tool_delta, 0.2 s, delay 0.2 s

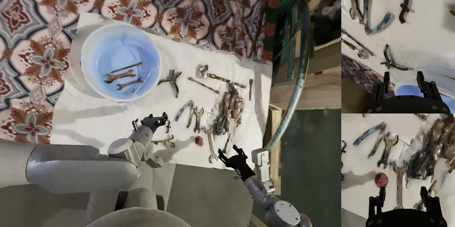R 364 561 -140, -12 80 58, 98 0 20, 64. L 68 573 3, 39 83 39, -87 47 -13, 49. Camera 713, 21 98 2, 98 -21 0

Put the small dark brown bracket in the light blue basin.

R500500500500500500501 L570482545483514538501
